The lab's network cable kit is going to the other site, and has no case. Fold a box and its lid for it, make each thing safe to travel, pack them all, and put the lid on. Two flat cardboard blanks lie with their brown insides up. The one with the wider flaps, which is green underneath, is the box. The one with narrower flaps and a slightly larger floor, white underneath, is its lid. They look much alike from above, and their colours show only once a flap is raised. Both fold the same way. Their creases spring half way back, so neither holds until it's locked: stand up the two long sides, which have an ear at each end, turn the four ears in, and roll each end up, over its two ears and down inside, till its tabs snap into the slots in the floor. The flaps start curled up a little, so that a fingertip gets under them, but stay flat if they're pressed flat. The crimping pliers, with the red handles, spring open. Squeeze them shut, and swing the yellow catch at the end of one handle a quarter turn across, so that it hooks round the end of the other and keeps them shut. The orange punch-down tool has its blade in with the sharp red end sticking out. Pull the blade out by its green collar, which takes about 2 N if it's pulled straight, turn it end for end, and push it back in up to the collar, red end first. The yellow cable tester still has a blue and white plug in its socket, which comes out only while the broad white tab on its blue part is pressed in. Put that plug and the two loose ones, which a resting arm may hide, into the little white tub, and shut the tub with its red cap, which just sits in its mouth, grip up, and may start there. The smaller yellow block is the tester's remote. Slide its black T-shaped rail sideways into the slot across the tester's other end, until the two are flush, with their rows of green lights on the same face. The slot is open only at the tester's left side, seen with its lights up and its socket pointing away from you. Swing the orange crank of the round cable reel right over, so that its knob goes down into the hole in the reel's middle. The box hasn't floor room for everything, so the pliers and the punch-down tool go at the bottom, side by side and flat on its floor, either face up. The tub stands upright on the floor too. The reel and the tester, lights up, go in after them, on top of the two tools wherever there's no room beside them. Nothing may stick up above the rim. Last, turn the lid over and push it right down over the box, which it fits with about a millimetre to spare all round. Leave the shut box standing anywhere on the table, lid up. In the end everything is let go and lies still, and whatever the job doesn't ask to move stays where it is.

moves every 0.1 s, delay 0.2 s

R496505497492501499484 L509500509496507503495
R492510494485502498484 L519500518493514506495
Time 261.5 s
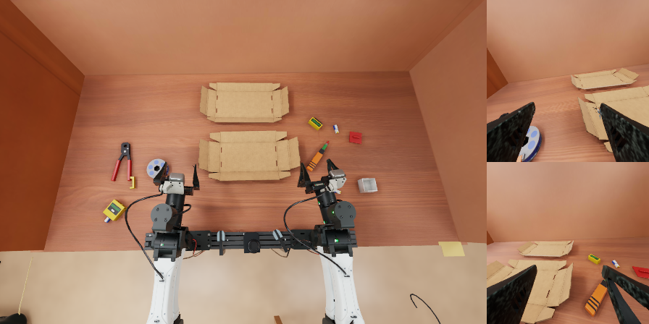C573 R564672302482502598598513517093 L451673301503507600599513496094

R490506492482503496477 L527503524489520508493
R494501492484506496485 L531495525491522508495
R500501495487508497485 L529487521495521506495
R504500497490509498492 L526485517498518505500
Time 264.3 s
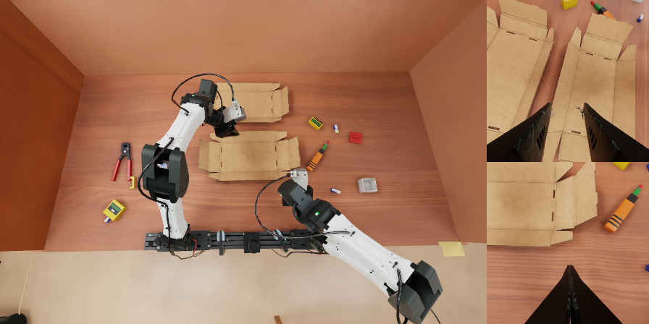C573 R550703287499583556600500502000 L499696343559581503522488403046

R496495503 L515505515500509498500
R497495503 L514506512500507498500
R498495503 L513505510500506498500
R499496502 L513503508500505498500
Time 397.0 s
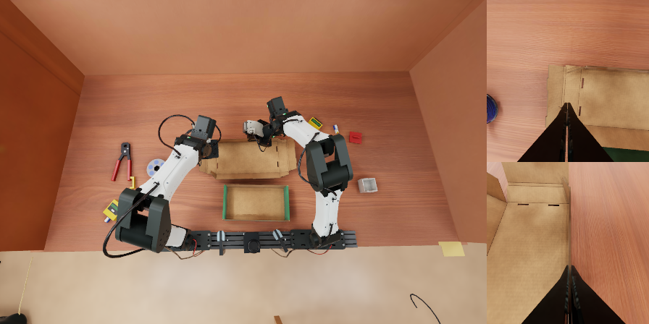C573 R509712339432573500499499600002 L467703324497596529600501509000

L498505544490502497500
L498507541491502497500
L500521523493502497500
L501534506495502498500
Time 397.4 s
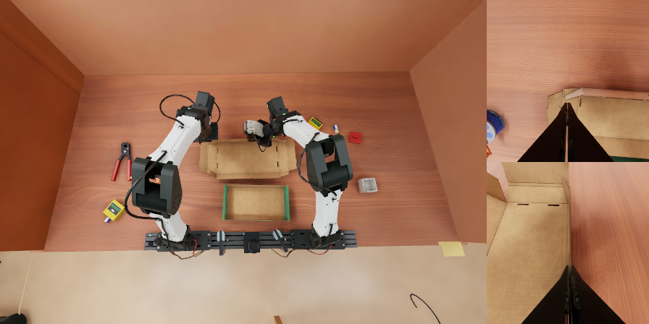C573 R509712339432573500499499600002 L467703338498599517600501509000

L501538494495501499500
L503525482497501499500
L504511470498501499500
L503503464
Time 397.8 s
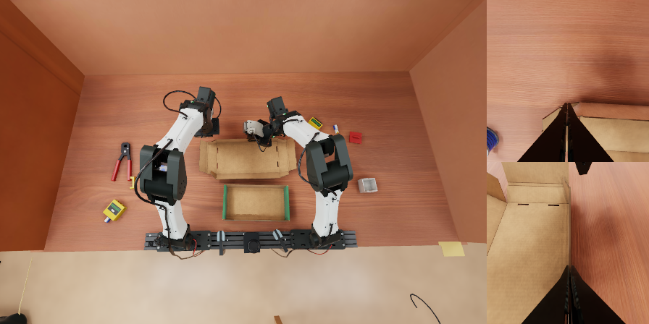C573 R509712339432573500499499600002 L467709342499599515600500508000

L505491467503500498500
L504491468503499498500
L502496466
L502478480502499499500
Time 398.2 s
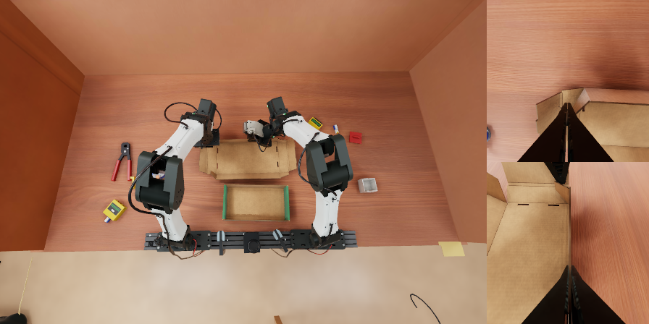C573 R509712338432573499498499600002 L467712330499599513600500507000

L502457496504499498500
L503463504504500498500
L505477509505500497500
L504495503502501498500
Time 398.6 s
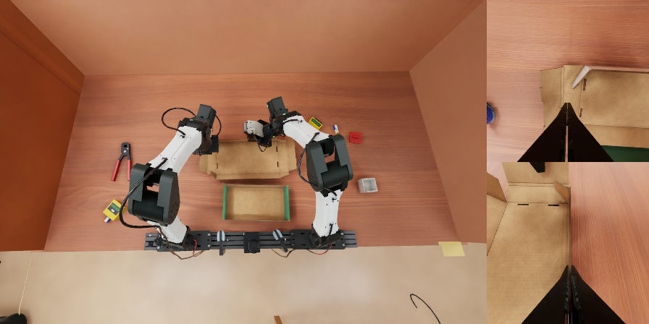C573 R509712338432573499498499600002 L467706325499599511600501507000

L504502499499501499500
L504505498498502499500
L504505498498502499500
L503505498
L503505498
L503505498
L503505498
L503505498
L503505498
L503505498
L503505498
L502504498
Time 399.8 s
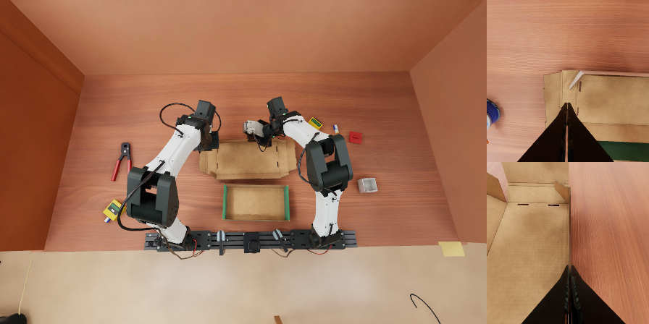C573 R509712338432573499498499600002 L468703327500599514600500507000

L502502499
hold
hold
hold
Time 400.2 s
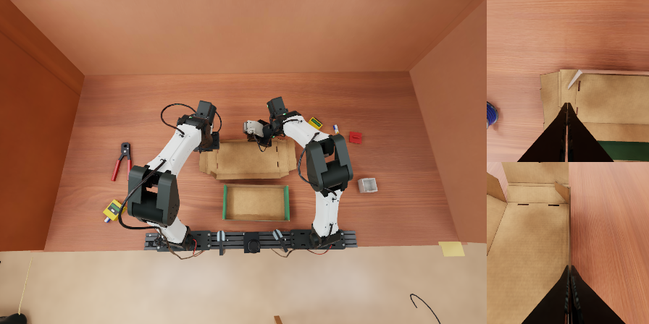C573 R509712338432573499498499600002 L469704326500599513600499505000

hold
L486497497
L474493495500499500500
L463490492
L456487490501497500500
L455484492507500498514
L455483495512503496505
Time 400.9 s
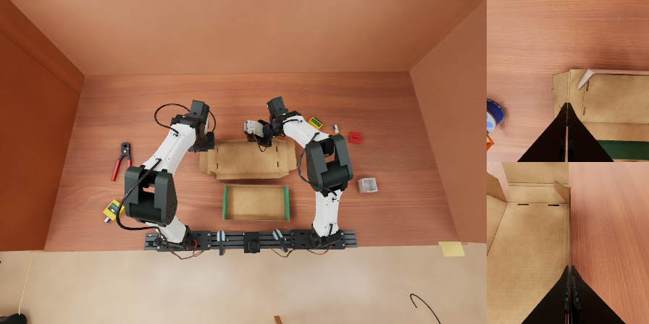C573 R509712338432573499498499600002 L462704326500599511600499506000

L469486496510504497500
L482490496514507496500
L490494497518508494505
R500492497504500500498 L492495493516508493506
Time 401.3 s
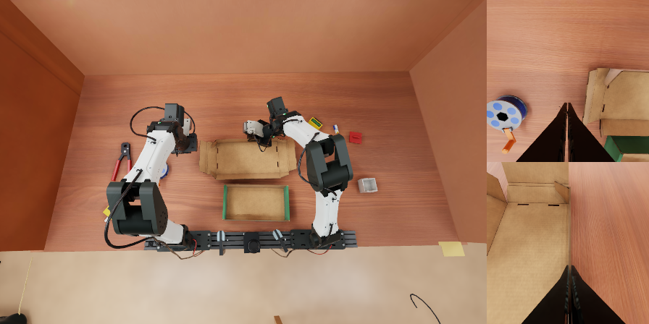C573 R509712338432573499498499600002 L450701325504598521600495505001

R501484494509500500498 L494494493514506493506
R501477490512499500498 L497495495512506494505
R499469490514499500498 L498495495512506494500
R497459490519498502498 L498495495515506493500
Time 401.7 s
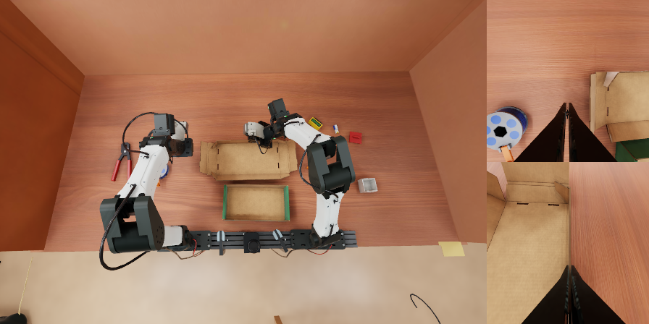C573 R511711336433574503499495600002 L448701324512593535599489497003

R497452489522498503498 L498495495518507492500
R497458491518498503498 L499495494514506494500
R497457492518498503498 L501496493514507493505
R497457491519498503498 L501495495516507493505
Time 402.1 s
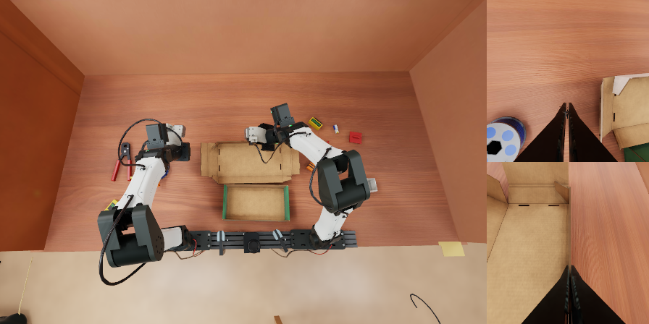C573 R511702333433573516499478598002 L447702324519586547598484491003

R497459490517498503498 L500495493514506493500
R496454491518498503498 L502495493514507493500
R496452491519498503498 L502494495516507493500
R496453490518498503498 L502495494515507493500
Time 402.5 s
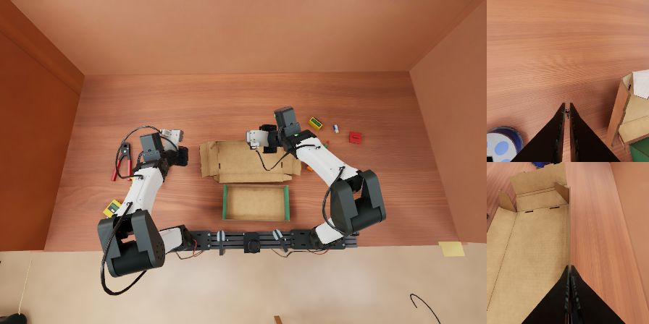C573 R512691330433569528499461592002 L447702324527578557596480483006

R496453496520498503498 L504498493515508492500
R496459502520498503498 L505499493515508491500
R496467503518498502498 L506502492512508491500
R497475506515498501498 L506503492510507492505
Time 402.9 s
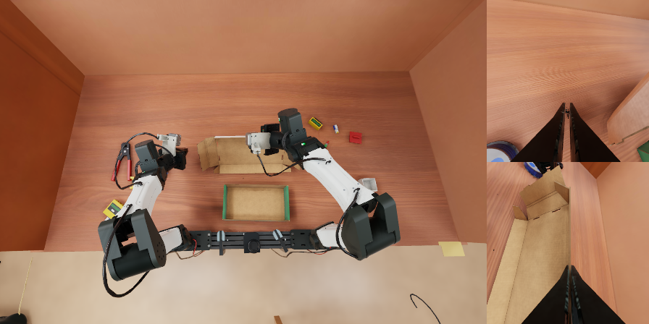C573 R512678329432561540499444583002 L447701324534565567594478473006

R497480508514498501498 L505502493509507493505
R497483509513498502498 L504500493508506494500
R498485507510498502498 L504500493507505494500
R498487506509498502498 L503500493506504495500
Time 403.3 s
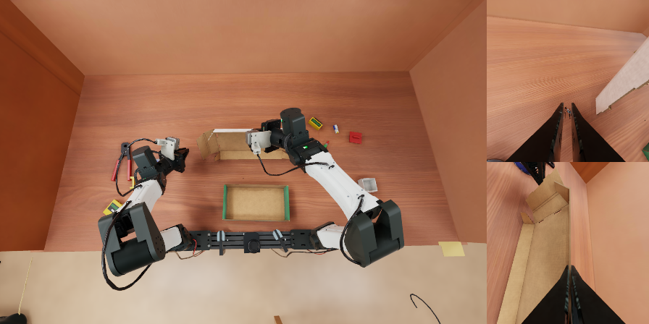C573 R512672332432554550499431573002 L448701324543553573590476464010

R498487506508498502498 L503501493505503495500
R497487504506498502498 L502500493510505494500
R496487502504498503498 L502500493514507492500
R496486502503498503498 L503502491510507492500
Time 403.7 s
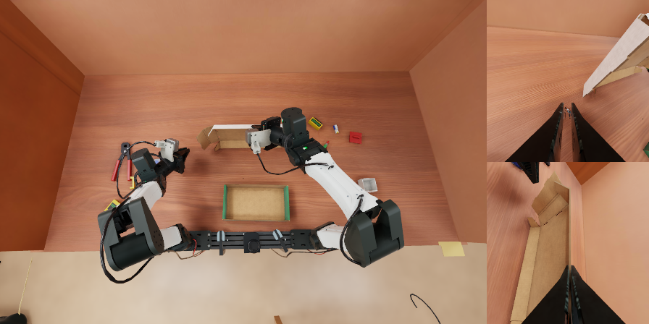C573 R512671334432551553499427569002 L448700325547546575588478458010

R496486502503498503498 L505503489503505492500
R496486503503498503498 L504499491501503495500
R496486503503498503498 L502498493500501496500
R496486503503498503498 L500500493500500497500
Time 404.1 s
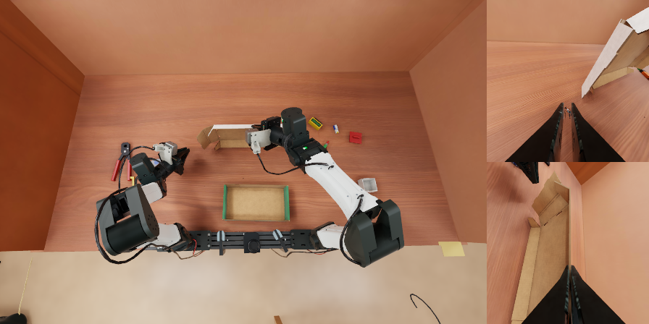C573 R512671334432551553499427568002 L449700324554535577584479451010

R496486502503498503498 L499500494
R496486502503498503498 L499500494
R496486502503498503498 L499501494
R496486502503498503498 L499501494
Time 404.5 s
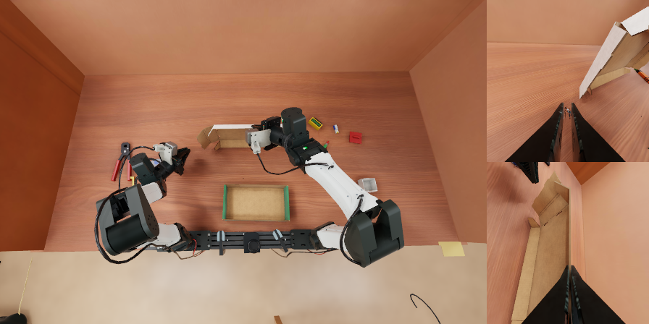C573 R512671334432551553499427568002 L449700324555534576584478450010

R496486502503498503498 L499501494
R496487502503498503498 L498501494
R496490500502498503498 L498501494
R497494499501498502498 L499500496
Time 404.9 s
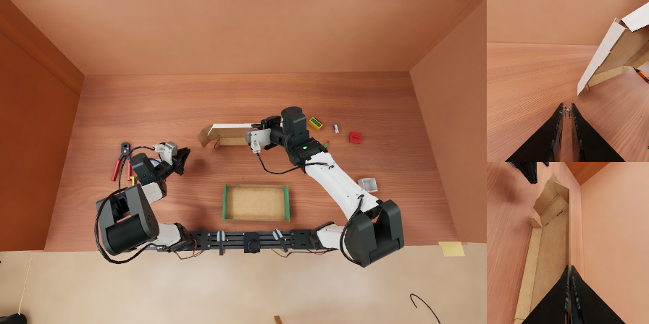C573 R511669334432550553499426568002 L449700324555534576584478450010

R498495499 L500500497
R498495499 L499500497
R498495499 L499500496
R498495500 L500500496
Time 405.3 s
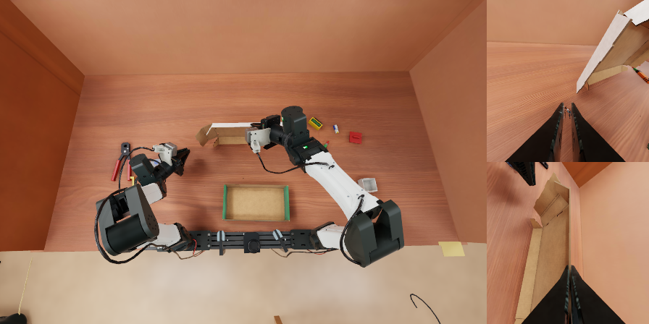C573 R511669334431549553499426567002 L449700324555534576584478450010

R498495499 L499500496
R498496500 L499500497
R499497499 L499500497
R499497500 L499500497
R499497500 L499500497
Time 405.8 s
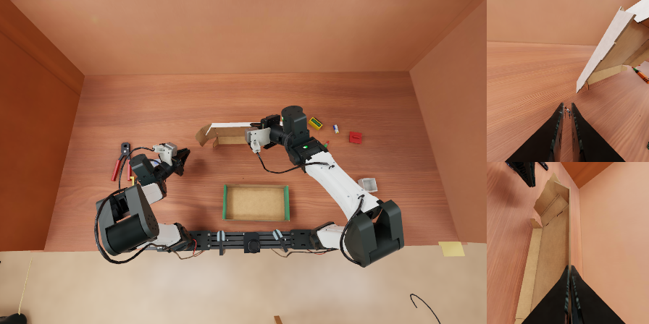C573 R510668334430548553499426567002 L449700323555534576584478450010

R499497500 L499500497
R499497500 L499500497
R499497500
R499497500
R499498500
hold
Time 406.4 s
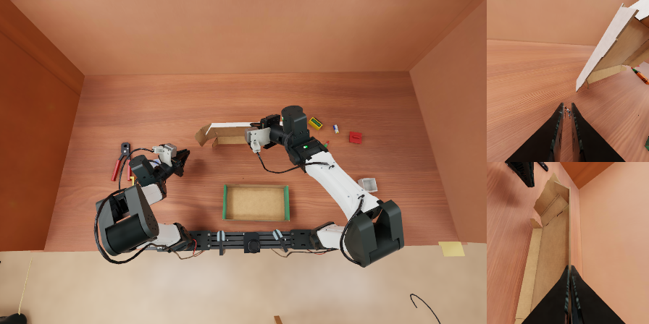C573 R510668334430548553499426567002 L449701323555534576584476451010

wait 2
R500506508493500501498
R500513517486501501498
R502524517489501500498
R504532510494502499498
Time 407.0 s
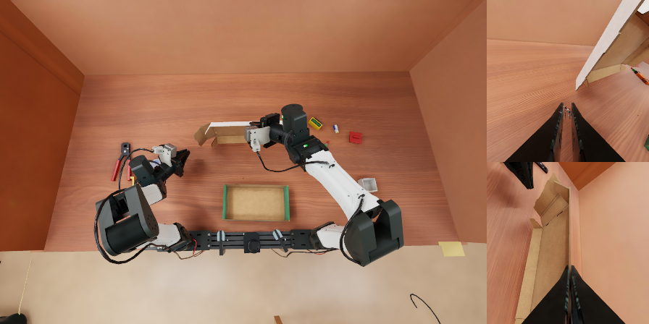C573 R509667336429549550499428569002 L449701323555534576584476451010

R505532502498502498498
R507534497498502497498
R508537496496502496498
R506535497501502497498
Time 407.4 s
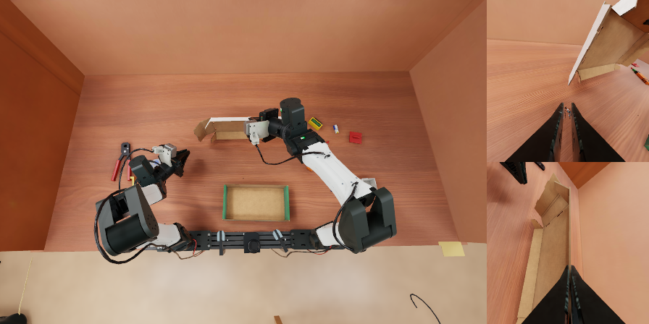C573 R509670340429548551500427568002 L449701323555534576584476451010

R504533498505502497498
R504535497504502497498
R505538496503502496498
R505540495502502496498
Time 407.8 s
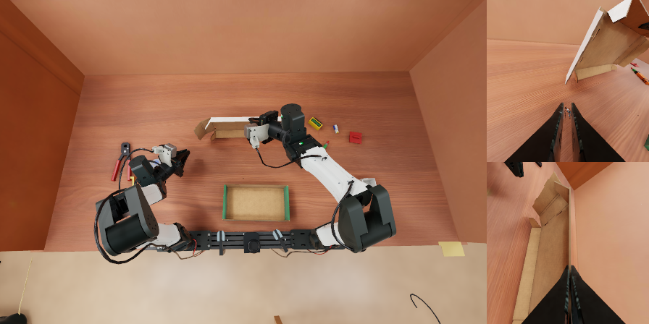C573 R509671341428541556502420560002 L449701323555534576584476451010

R505542494501502496498
R504541492496502496498
R504540492492502495498
R504537492490503496498
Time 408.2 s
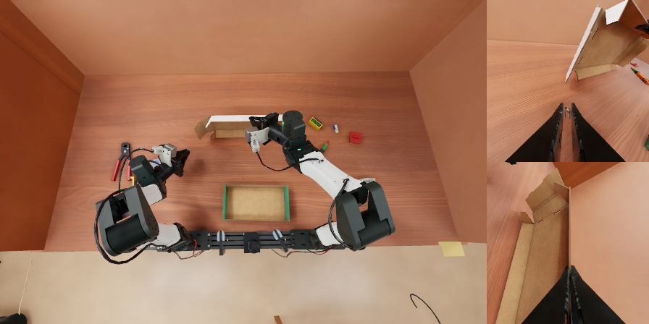C573 R509672342427531561503412548002 L449701323555534577584476451010

R505537492490503496498
R505537492490503496498
R505537492490503496498
R505537492490503496498
R505537492490503496498
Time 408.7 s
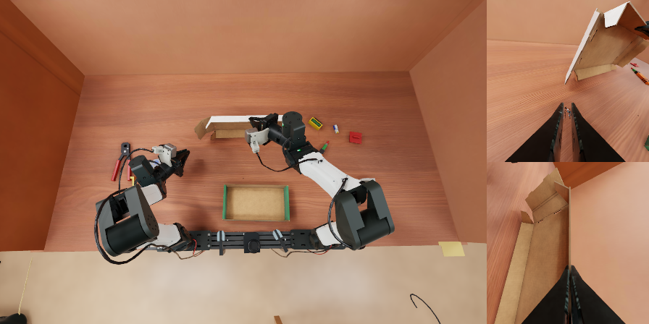C573 R509672342427531561502412547002 L449701323555534577584476451010

R504532494491503496498
R504520497494503498498
R504510499496502499498
R504510499496502499498
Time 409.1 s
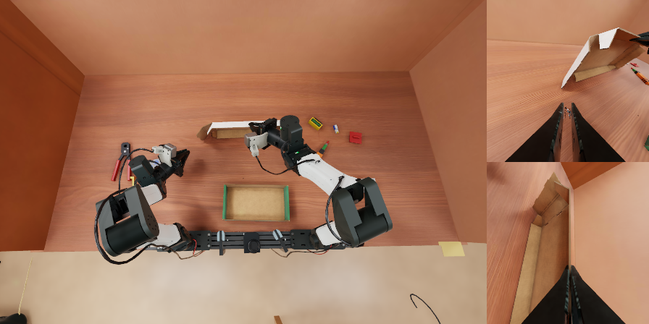C573 R509679340428536559500414552002 L449701323555534577584476451010

R504509499496502499498
R504509499496502499498
R504509499496502499498
R504509499496502499498
R504509499496502499498
R504508500497502500498
R503507500497502500498
R503507499497502500498
R502507499497502500498
R503507499497502500498
R503507500497502500498
R503508500497502500498
R503507499497502500498
R503507499497502500498
R503507499497502500498
R503507499497502500498
R502510504504502500498
R500513509510501501498
R500516512514500500498
R500516512514499499498
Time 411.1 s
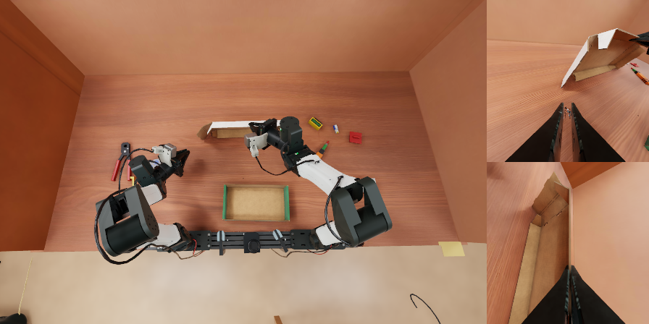C573 R509679341428533562501412548002 L449701323555534577584476451010

R502515511514500499498
R504513513515500500498
R504508515514500500498
R503505515512500501498
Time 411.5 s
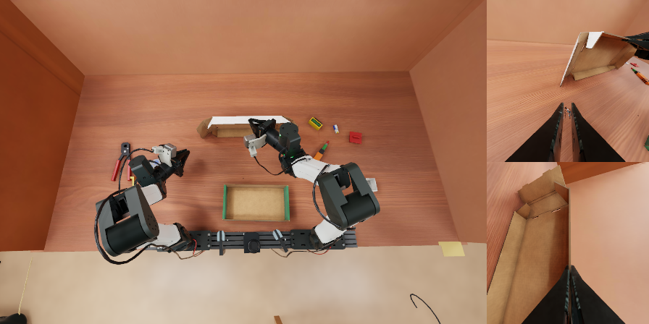C573 R509681346429515569502403523002 L449701323555534577584476451010

R503501515510500501498
R502500514507499501498
R502501508503499501498
R501503503
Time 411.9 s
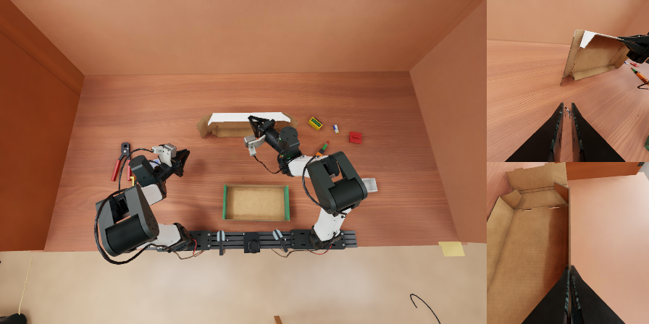C573 R509682349429506570502401511002 L449701323555534577584476451010

R500505500499498500498
R499507498
R498509496498497500498
R498509496498497500498
